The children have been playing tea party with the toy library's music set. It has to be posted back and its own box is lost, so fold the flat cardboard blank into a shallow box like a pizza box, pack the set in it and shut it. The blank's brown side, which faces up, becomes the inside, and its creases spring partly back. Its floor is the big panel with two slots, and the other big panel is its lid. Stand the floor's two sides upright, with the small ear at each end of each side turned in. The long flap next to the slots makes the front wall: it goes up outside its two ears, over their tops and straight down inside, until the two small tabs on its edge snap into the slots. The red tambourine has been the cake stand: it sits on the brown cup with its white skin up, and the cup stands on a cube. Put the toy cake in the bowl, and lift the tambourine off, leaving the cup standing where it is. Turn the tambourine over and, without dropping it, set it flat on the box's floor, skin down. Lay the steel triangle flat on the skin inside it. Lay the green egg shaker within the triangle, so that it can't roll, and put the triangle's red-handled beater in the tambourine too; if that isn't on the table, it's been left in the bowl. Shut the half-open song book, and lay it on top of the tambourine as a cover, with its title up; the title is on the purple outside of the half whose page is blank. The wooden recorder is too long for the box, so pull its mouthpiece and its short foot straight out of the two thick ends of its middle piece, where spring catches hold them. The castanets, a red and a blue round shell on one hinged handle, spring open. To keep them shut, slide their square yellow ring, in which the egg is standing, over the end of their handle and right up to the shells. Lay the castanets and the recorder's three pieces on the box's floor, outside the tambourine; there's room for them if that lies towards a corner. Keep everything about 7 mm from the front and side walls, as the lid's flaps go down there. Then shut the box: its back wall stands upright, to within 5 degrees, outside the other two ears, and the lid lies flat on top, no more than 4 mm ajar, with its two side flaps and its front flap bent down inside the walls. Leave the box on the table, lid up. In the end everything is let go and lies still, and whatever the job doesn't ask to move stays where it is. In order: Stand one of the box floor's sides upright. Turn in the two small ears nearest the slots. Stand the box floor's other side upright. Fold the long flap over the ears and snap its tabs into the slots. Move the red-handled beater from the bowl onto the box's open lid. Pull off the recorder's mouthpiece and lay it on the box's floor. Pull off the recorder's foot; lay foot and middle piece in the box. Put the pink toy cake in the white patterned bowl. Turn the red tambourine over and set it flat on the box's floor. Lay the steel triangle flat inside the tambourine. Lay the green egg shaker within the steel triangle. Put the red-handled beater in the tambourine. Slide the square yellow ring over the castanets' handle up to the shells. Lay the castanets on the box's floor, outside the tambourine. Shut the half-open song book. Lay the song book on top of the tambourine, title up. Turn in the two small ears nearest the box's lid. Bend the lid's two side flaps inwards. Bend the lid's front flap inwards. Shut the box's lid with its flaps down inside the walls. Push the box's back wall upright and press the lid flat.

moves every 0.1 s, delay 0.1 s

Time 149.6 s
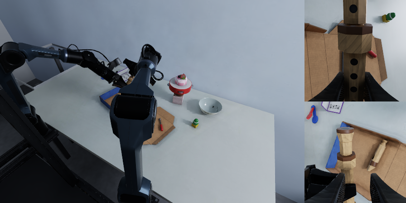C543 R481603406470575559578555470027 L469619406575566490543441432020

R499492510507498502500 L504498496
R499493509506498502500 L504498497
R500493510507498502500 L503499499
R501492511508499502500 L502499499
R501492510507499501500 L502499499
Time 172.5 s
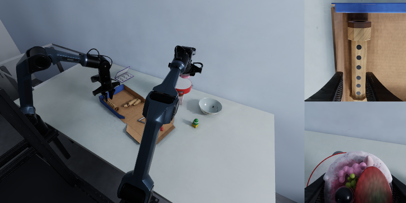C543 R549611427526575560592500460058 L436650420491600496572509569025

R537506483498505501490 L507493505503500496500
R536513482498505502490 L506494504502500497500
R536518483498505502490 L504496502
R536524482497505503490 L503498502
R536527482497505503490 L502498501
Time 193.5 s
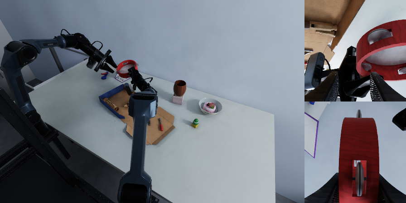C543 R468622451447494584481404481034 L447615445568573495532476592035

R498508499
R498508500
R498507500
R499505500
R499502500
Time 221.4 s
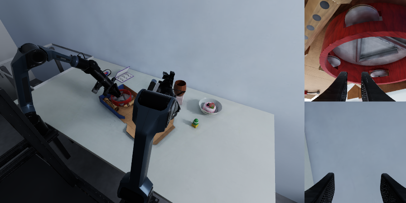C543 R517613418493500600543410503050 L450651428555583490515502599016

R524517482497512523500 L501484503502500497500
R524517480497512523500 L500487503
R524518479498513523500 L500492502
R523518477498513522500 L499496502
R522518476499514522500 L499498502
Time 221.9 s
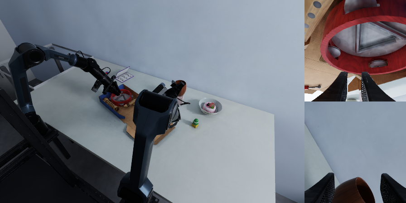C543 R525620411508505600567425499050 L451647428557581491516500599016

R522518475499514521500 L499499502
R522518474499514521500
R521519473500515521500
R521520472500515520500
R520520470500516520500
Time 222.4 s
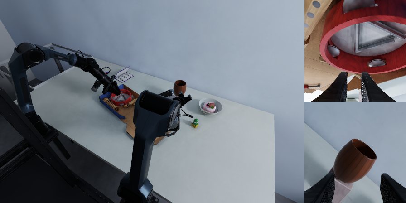C543 R533628401525513596584447486050 L450647428557581491515500599016

R519519468500516520500
R518519467501516519500
R518521466501517519500
R517521464501517518500
R516520463501518518500
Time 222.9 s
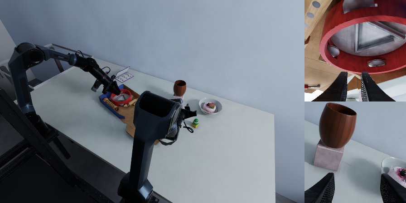C543 R540637389541523588590471466050 L450647428557581491515500599016

R514519462501518517500
R512518465501516515500
R509514472501513511500
R507512476501511509500
R505510479501509507500
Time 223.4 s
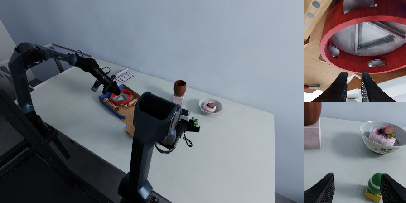C543 R545644375553534578584491446050 L450647428557581491515500599016

R505508480501508506500
R504506483501507505500
R503505486501506504500
R502504489500505503500
R502504489500505502500
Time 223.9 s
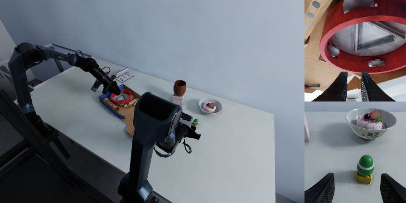C543 R546646370557537573579498439050 L450647428557581491515500599016

R502504489500504502500
R501506488500504503500
R501505489500504502500
R501503492
R501501495
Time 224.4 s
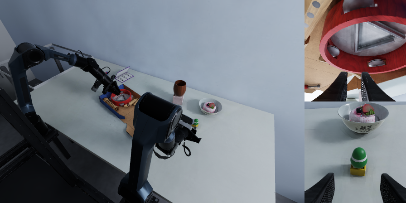C543 R547648367560539570576501435050 L450647428557581491515500599016

R500500496
R499500497
R499500498
hold
hold
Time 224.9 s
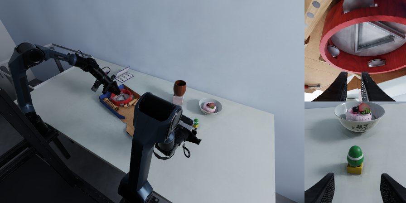C543 R547648366561539569575501434050 L450647428557581491515500599016

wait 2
R502503504
R504505507
R510509515499499500500
R515511523
R518512526
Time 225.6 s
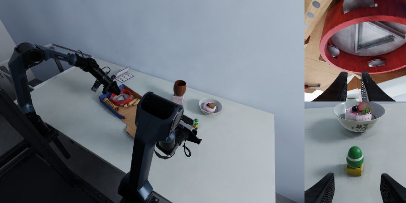C543 R550649369561538570575501434050 L450647428557581491515500599016

R517514524
R514514520
R512512516
R510511513
R509510510
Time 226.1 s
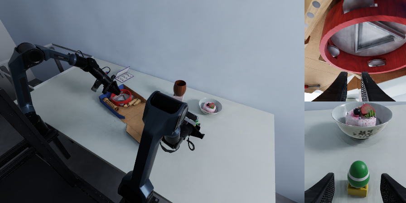C543 R555653377561538570575501434050 L450647428557581491515500599016

R507509509
R507508508
R505507506
R505507506
R505507506
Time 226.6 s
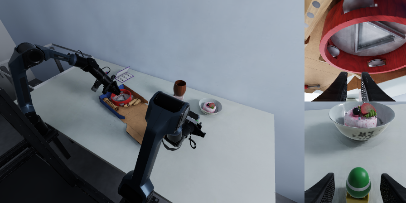C543 R558654379561538569575501433050 L450647428557581491515500599016

R504507506
R503506504
R501505503
R501505502
R501505502
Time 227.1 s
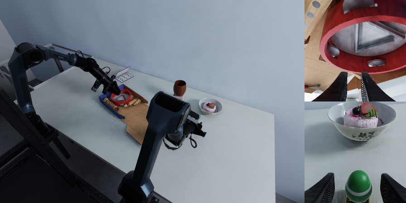C543 R559655380561538569575501433050 L450647428557581491515500599016

R501504502
R500503501
R500502501
hold
hold
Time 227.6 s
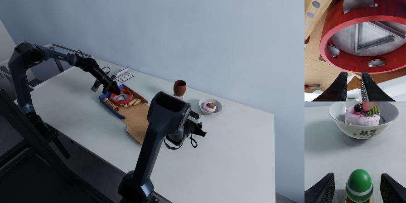C543 R559656381560539569575500434050 L450647428557581491515500599016

hold
hold
R500500500501499500464 L495497498
R500500500501499500464 L489493497500499501500
R500500500501500500477 L478487492
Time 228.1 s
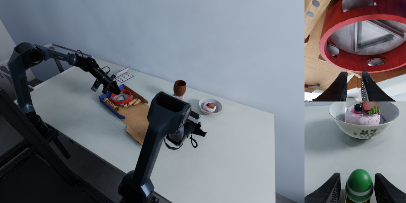C543 R559656381560540570576500435029 L450645429558581492515499599016

R500499500501500500486 L468485486499498502500
R500499500501500500486 L469489485
R500499500501500500486 L467490483498499502500
L465490481498499502500
L468493482498499502500
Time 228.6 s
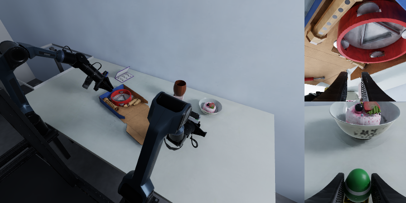C543 R559656381560539570576500435029 L440637425559580494512499599016

R500495500 L474496484499500503500
R500490500 L478499486499500503500
R496479505500500502490 L485502490498500503500
R492470510500500505490 L490505493498500502500
R484475520500499510490 L494506495
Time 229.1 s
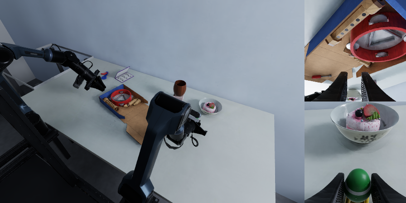C543 R558651382559540570576501436029 L432633421559580495510499599016

R477482529501498515490 L495507495
R476490528501498515490 L496506496
R473493528500498516490 L496506496
R470494529500499516490 L497505497
R467493531500499518490 L498503498
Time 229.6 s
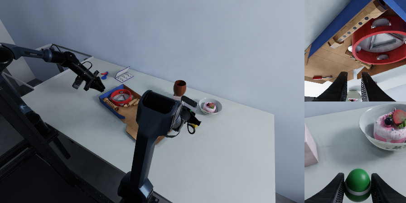C543 R549647393548549573577516438029 L431634420558581494510500599016

R477494521500499513490 L499502499
R477495521500499512490
R474496524499499513490
R468496530498498515490
R473499523498498512490
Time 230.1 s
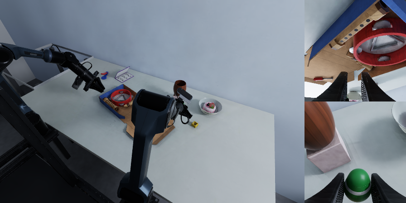C543 R540645403539556573574528439029 L431634420558581494511500599016

R471502521497498512490
R468503523497498513490
R465502527497498515490
R470501521497499512490
R468500519496498511490
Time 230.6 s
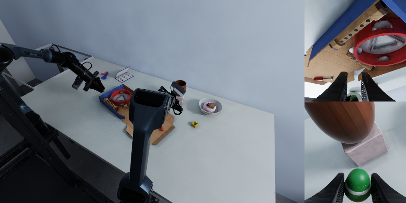C543 R527646414525564573568541440029 L431634420558581494511500599016

R465499519495497511490
R460499521495497513490
R466499516496498511490
R464499514495498511490
R461498514494498512490
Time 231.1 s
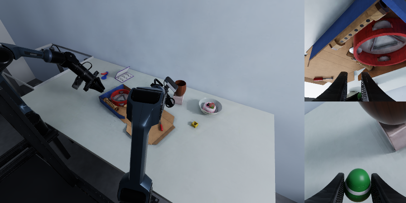C543 R515645422514570570565547440029 L431634420558581494511500599016

R456497515494498513490
R464498511495498509490
R462498508494498509490
R459497508493497510490
R455495508493497511490
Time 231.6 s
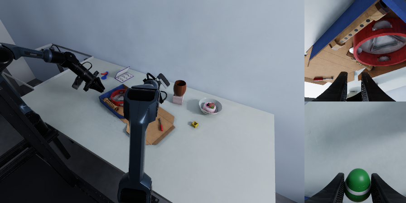C543 R501644427503576565558552437029 L431634420558581494511500599016

R463496506494497509490
R461497506494497509490
R458498507493497509490
R453497508492497510490
R461497505493498509490
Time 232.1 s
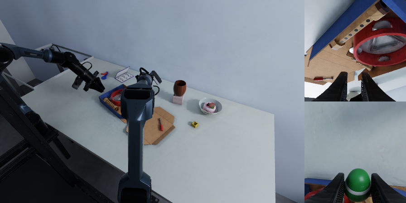C543 R488643431494579560555553436029 L431634420558581494511500599016

R460498503493497508490
R457499504492497509490
R453499505491497509490
R461499502493497507490
R459499498492497507490
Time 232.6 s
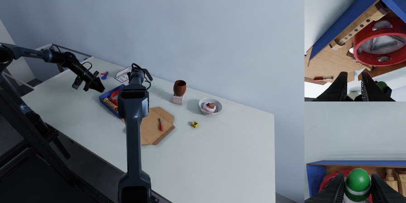C543 R473643435484583553551553433029 L431634420558581494511500599016

R456500497492496507490
R451500497491496508490
R462499495492497506490
R464501493492497506490
R465503492492497506490
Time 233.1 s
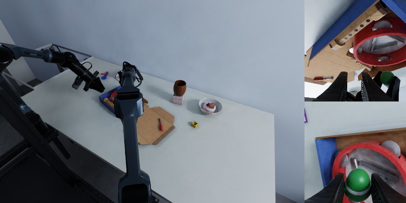C543 R458644436476586545550551430029 L431634420558581494511500599016

R474507493494498505490
R482510494496498503490
R489514495498498502490
R491517496
R494518497
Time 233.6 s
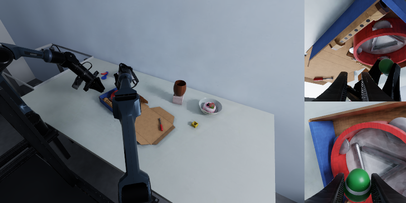C543 R452649435473587541549549428029 L431634420558581494511500599016

R494515498
R494512498
R494509498
R494508498
R494507498
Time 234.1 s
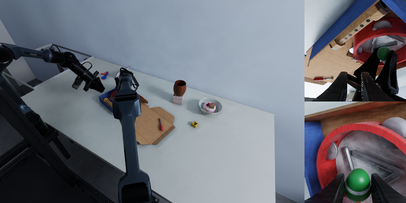C543 R452655435473587541549549428029 L431634420558581494511500599016

R494505498
R494504497
R494504497
R494503497
R494501497
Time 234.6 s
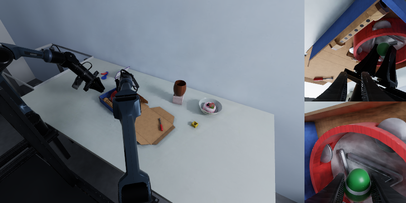C543 R452657435473587541549549428029 L431634420558581494511500599016

R494499497
R494499497
R494499497
R495499498
R497498498
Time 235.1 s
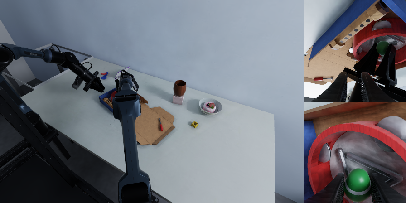C543 R451658434472587540549549428029 L431634420558581494511500599016

R498498499
R499499499
hold
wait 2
R500499500500500500514
R500499500500500500508
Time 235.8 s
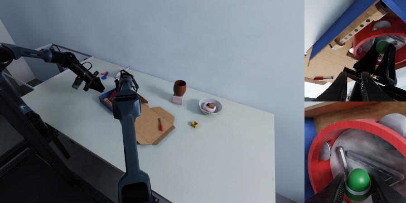C543 R451658434471587540549549428031 L431634420558581494511500599016

R500495500
R500493500
R501480500
R502468501
R510459500501499497500
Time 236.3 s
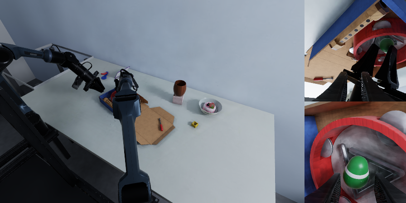C543 R450654434470587539549549428037 L431634420558581494511500599016

R518457498502498495500
R531468494504495492500
R543479491505493489500
R545488491505492488500
R546493489505491487500
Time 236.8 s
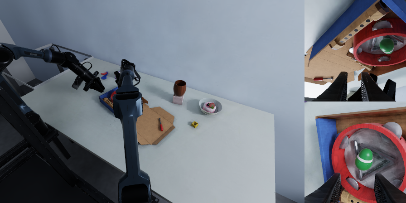C543 R459641430474588540559547435037 L431634420558581494511500599016

R545494487505490487500
R545494486506489487500
R545494483506489486500
R545495481505489486500
R544495479505489486500
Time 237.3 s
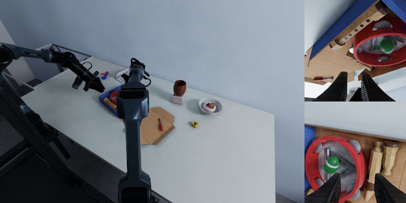C543 R473639423480589540574541446037 L431634420558581494511500599016

R542496477504488486500
R541498475504488486500
R540498474504488486500
R538499472503488486500
R536500470503488486500
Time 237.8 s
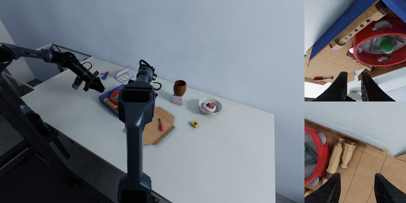C543 R487637411487591540588529462037 L431634420558581494511500599016

R535501469503488487500
R533502467502488487500
R532503466502488487500
R530503465501487487500
R522502478501491490500
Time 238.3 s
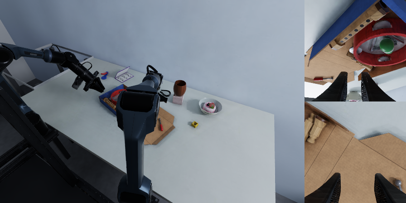C543 R499638395494592540597515481037 L431634420558581494511500599016

R520503477501491490500
R520505472501491489500
R523507464500489488500
R519505475501492491500
R516505477501492492500
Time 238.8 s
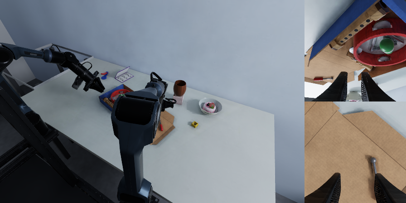C543 R505639382499592539600503494037 L431634420558581494511500599016

R514505479501492492500
R513505478500493492500
R512505480500494493500
R511504484500495494500
R511503488500496495500
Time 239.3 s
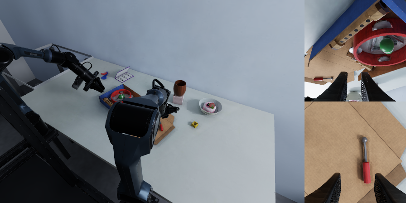C543 R508641374502592538600496505037 L431634420558581494511500599016

R509502491500497495500
R509502492501497496500
R508503492501498496500
R508503492501498496500
R507503493500498496500
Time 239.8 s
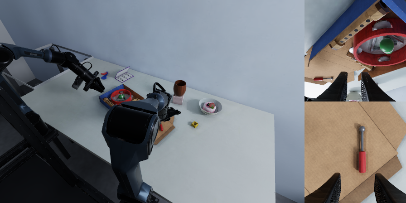C543 R509642370503592538599493509037 L431634420558581494511500599016

R507502494500498497500
R507501497
R506501498
R505501499
R505501500
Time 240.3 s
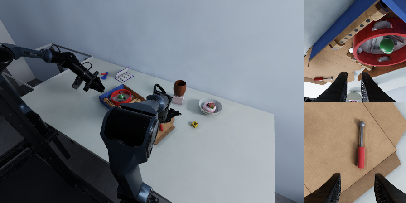C543 R510642368504592538599491512037 L431634420558581494511500599016

R505501500
R505501500
R504501500
R503501500
hold
hold
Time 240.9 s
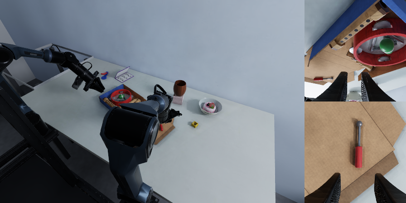C543 R511642368505592538599490511037 L431634420558581494511500599016

hold
hold
R500505502500501500489
R500510504500501500489
R501520508500501501494
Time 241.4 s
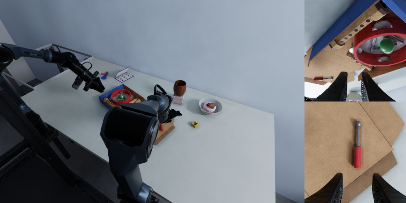C543 R511642368505592539599490511029 L431634420558581494511500599016

R500528511
R500531513
R499528513
R498524512501501501500
R498515508
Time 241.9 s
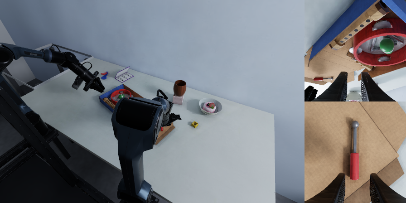C543 R513653372506592538599489510026 L431634420558581494511500599016

R497512507
R497511506
R496512506
R496511506
R496510506
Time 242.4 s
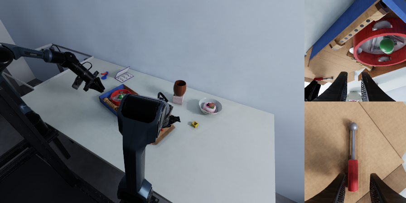C543 R514658374506592539599489510026 L431634420558581494511500599016

R497507505
R497506505
R497506506
R497506506
R497504505
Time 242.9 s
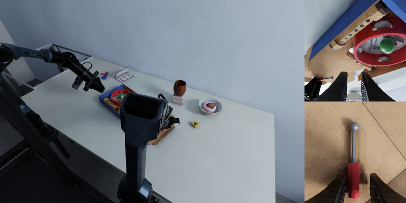C543 R514661375506592538599490510026 L431634420558581494511500599016

R497501505
R497500505
R496500504
R497499504
R497499504
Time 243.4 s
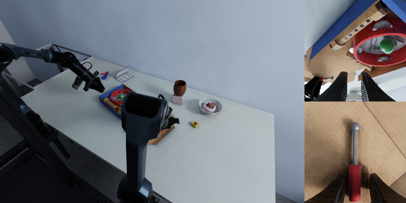C543 R513662375506592538599490510026 L431634420558581494511500599016

R499499503
R499500501
hold
hold
hold
R500500499500500500473 L495500503500498500500
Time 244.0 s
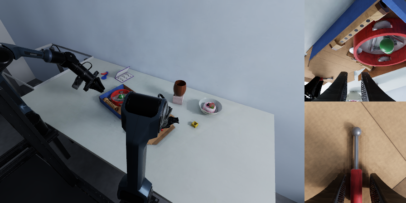C543 R513662376505592539599490509026 L431634420558581494511500599016

R500500499500500500473 L490500506500496500500
R500500499500500500487 L480500512500493500500
R500500499500500500489 L472498517500490500500
R500500499500499500489 L474496516501490500500
R500499499500499500489 L479495512501492499500
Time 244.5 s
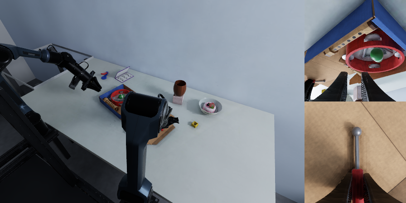C543 R513662376505592539599490510011 L423635425558582498500502600016

R500488499 L488496506501496499500
R499478499 L494497502
R496468507500499499490 L498496501
R494463517500497498490 L500496500
R495472515499497498490 L500495500
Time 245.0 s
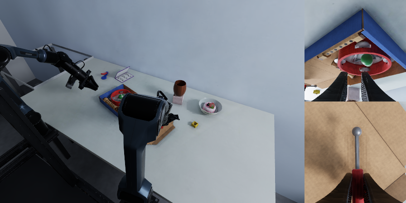C543 R512655378505592539599490511011 L420636427557582500497502600016

R492481521499496498490 L500495500
R488488528499495498490 L500496500
R485490536499494498490 L501498500
R489494525498496498490
R488496524498496498490
